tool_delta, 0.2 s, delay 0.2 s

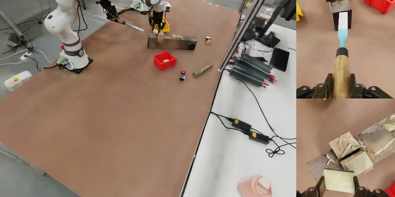R 110 710 1215, 1 100 8, 89 3 -46, 48. L -203 674 1278, 57 82 -12, -20 -1 -98, 32. Camera 870, 5 80 60, 100 -6 0

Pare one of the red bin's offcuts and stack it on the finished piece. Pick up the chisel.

R509520498505500464460 L500500500500500500468
